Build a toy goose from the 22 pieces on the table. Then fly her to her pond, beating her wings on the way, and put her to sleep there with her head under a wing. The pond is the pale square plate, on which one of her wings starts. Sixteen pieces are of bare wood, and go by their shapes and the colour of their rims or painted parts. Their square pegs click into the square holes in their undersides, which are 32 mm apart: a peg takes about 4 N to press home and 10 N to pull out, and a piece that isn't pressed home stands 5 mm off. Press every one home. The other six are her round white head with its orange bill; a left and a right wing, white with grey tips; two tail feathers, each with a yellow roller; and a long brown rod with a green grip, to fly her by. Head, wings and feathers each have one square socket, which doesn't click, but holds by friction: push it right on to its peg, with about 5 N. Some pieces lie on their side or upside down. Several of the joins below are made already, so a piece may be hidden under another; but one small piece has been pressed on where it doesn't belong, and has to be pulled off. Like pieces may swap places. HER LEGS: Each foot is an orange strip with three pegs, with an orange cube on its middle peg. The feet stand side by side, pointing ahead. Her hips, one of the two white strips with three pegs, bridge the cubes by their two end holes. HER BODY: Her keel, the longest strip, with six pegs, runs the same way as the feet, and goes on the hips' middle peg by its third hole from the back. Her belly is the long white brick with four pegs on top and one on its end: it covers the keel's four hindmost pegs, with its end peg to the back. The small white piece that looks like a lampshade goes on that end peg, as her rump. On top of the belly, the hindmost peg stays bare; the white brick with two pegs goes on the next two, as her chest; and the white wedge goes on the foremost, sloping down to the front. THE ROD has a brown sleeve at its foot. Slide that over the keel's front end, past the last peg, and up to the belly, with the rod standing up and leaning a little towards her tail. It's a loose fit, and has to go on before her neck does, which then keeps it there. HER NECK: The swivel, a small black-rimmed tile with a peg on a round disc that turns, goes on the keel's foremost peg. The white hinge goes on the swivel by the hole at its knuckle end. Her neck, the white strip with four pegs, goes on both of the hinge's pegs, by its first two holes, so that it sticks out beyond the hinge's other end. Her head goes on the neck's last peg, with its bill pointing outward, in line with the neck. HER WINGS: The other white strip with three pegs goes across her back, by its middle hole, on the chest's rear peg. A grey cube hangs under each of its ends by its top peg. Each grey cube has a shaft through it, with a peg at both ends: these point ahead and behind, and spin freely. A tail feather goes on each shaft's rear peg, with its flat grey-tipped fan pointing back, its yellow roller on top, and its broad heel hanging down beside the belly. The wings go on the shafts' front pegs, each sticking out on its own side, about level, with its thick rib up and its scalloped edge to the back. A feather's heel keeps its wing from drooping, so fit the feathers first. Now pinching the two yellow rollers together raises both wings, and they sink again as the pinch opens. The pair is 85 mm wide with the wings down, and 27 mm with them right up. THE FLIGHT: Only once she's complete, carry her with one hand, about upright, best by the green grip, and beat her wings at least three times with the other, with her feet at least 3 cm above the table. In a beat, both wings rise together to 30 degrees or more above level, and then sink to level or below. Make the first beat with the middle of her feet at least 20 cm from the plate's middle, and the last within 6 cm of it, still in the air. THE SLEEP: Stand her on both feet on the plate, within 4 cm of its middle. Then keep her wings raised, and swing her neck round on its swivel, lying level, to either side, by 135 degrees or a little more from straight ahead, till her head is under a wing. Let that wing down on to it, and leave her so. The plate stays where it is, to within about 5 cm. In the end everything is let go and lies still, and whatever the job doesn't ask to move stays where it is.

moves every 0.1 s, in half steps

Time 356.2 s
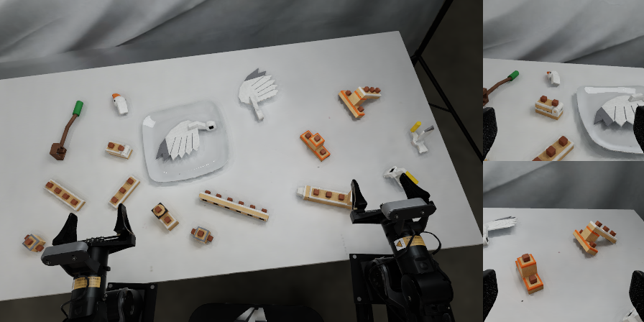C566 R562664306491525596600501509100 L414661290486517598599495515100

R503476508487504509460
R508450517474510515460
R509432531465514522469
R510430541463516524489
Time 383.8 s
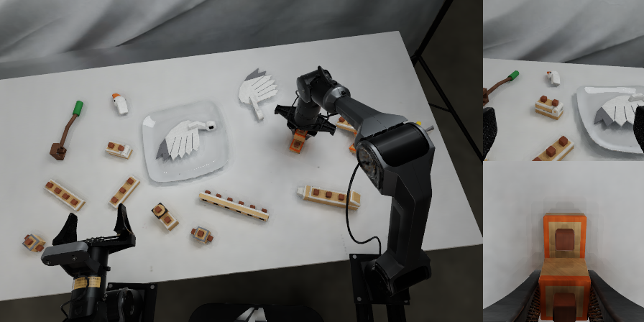C566 R529701357501600499590498456031 L414661290486517598599496515100

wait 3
R498500500500500500525
R498500500500500500525
R500500500500500500521
hold
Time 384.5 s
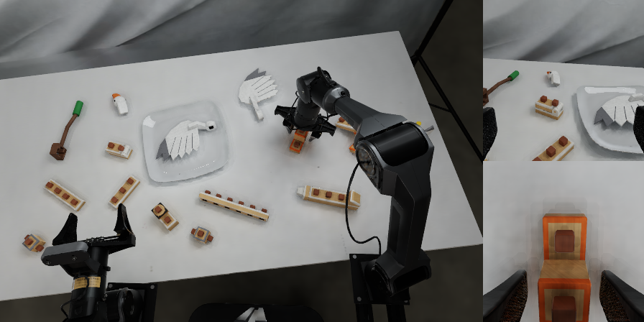C566 R529702357501600499590498456054 L414661290486517598599496515100

R498496500
R500496500
R500496500
R502462500
R504428502502502502500
R515412512504488500500
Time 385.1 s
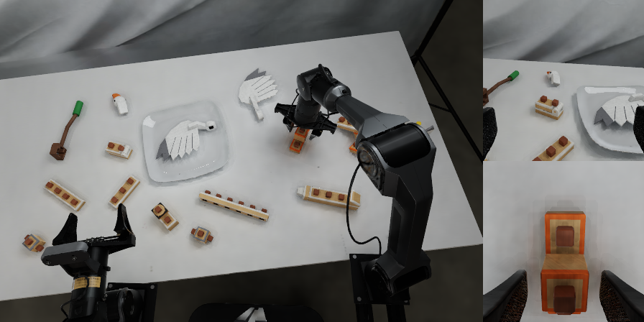C566 R529697357501600499590499456054 L414661290486517598599496515100

R526408519508476501500
R537430526510462501500
R547450531510456499500
R551462532510452497500
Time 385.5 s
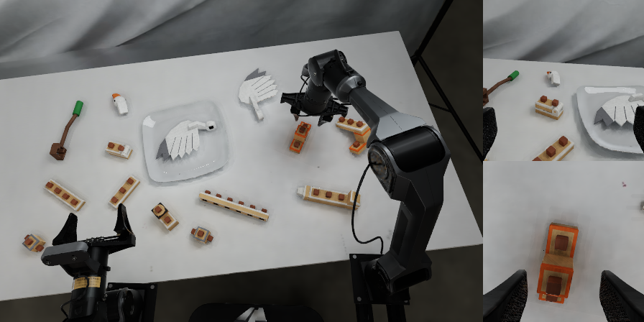C566 R534688361500600504597501474054 L414661290486517598599496515100

R549466531510452497500
R551468528509452495500
R554470526509452495500
R556476518507452495500
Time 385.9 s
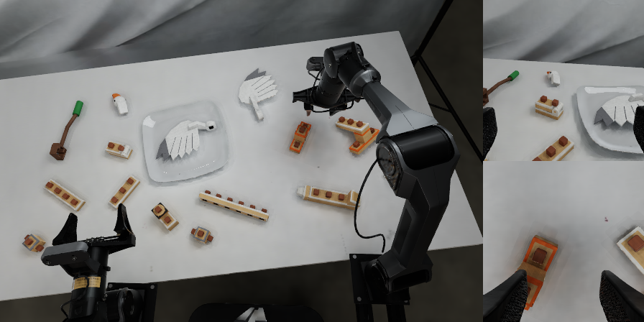C566 R541685364500600508600500500054 L414661290486517598599496515100

R559482512505450492500
R560488506503450492500
R558494502499450492500
R559504494495452491500
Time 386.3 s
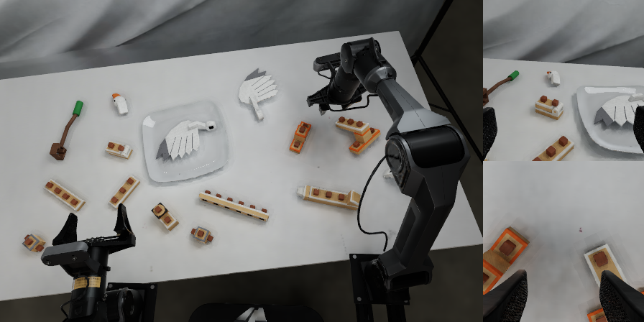C566 R549685365500600509596497527054 L414661290486517598599496515100

R560510488493452491500
R544510487493468493500
R540510484492470495500
R536510486492472495500
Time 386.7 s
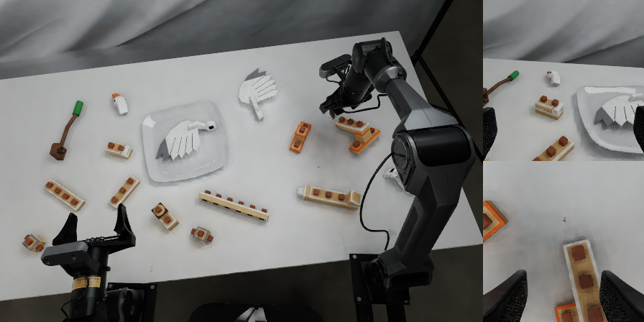C566 R555686363502600507589496545054 L414661290486517598599496515100

R538512484492472497500
R530508487494480497500
R526508487494482497500
R521508488494484497500
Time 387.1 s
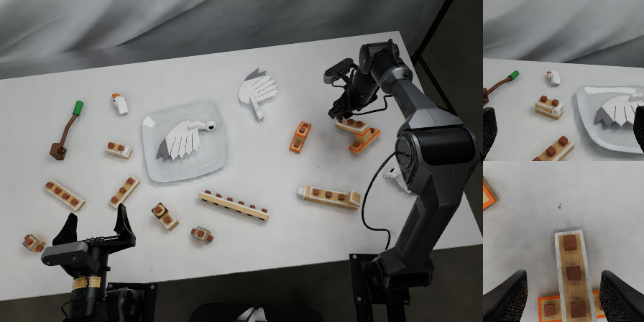C566 R559688362502600504583496556054 L414661290486517598599496515100

R521508490494484497500
R523508490494486499500
R523510488492486499500
R521512488492486499500
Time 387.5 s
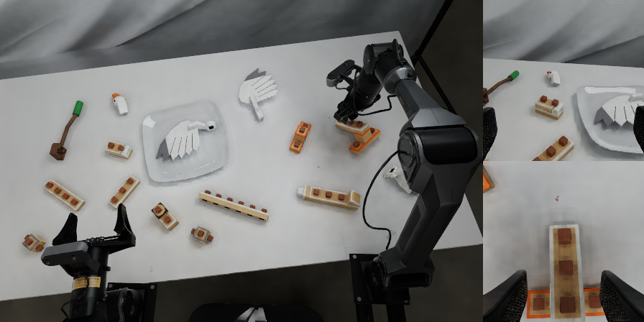C566 R562689361502600503578496562054 L414661290486517598599496515100

R515510488494490499500
R511506491496494500500
R507504493
R507502495
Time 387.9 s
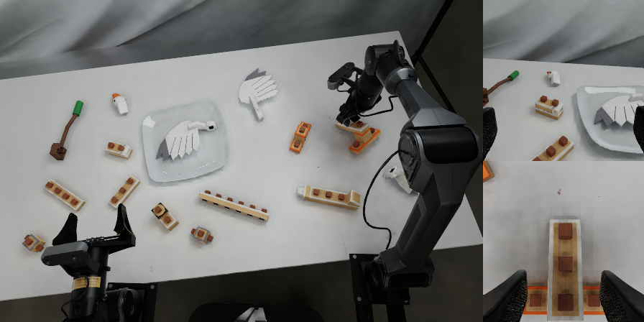C566 R563690360502600502576497565054 L414661290486517598599496515100

R507500495
R506500497
R506500497
R504500498
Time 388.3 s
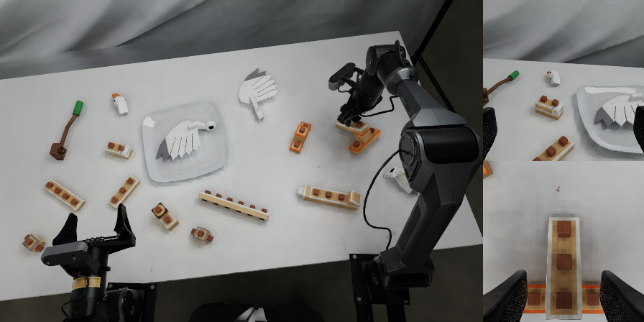C566 R563690360502600502576497565054 L414661290486517598599496515100

hold
hold
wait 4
R498516502
R498532504498502500500
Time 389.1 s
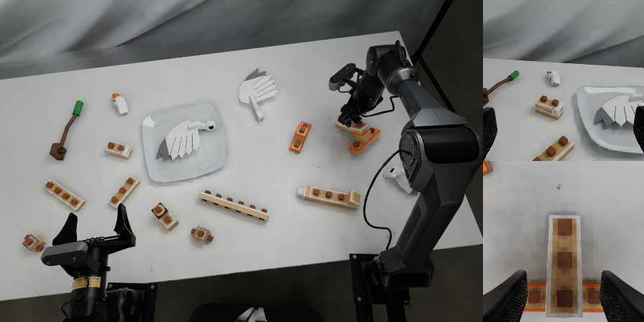C566 R563690359502600500576498565054 L414661290486517598599496515100

R498530504
R497534506
R497532508
R497534508
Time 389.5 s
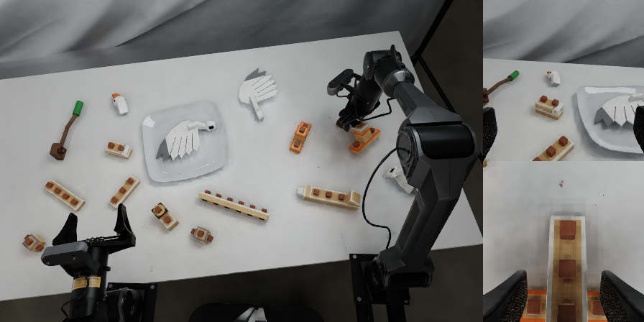C566 R563695359502600498576499565054 L414661290486517598599496515100

R497526508
R497522508
R497520508
R497522506
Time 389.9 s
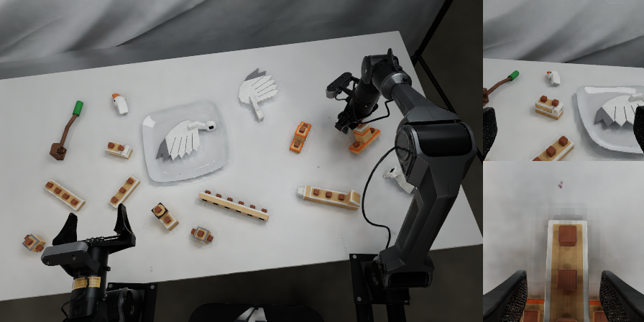C566 R563698359502600498576499565054 L414661290486517598599496515100

R497522506
R497522506
R497518506
R497512506
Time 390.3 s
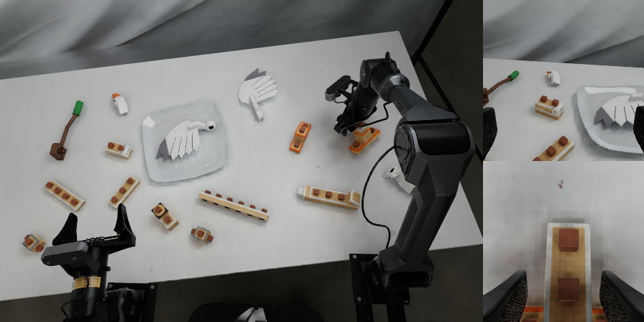C566 R563701359502600498576499565054 L414661290486517598599496515100

R497508506
R497506506
R499506506
R497504506502502500460
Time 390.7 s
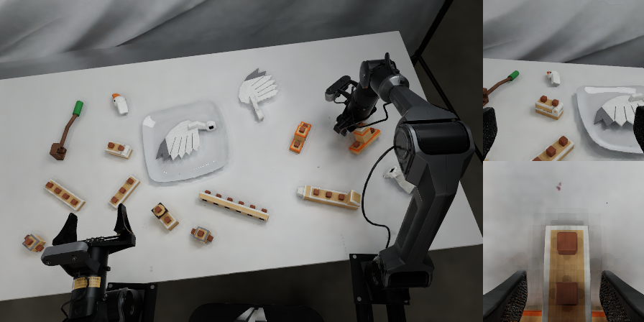C566 R563702359502600499576499565048 L414661290486517598599496515100

R500502504502502500460
R500500502500500500460
R500500502500500500469
R500500502500500500469
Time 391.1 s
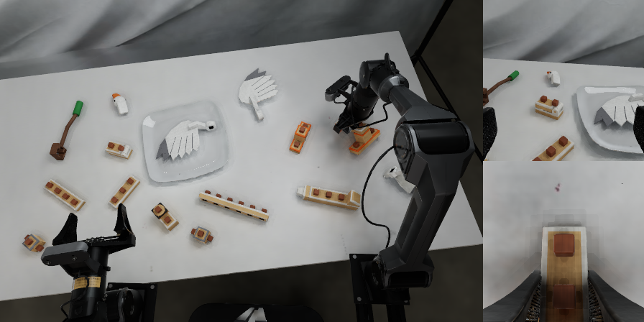C566 R563702359502600499577499564031 L414661290486517598599496515100

R500500502500500500469
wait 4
R498478502
R498458500500498500490
R480438502507490509490
R464424500512484517490
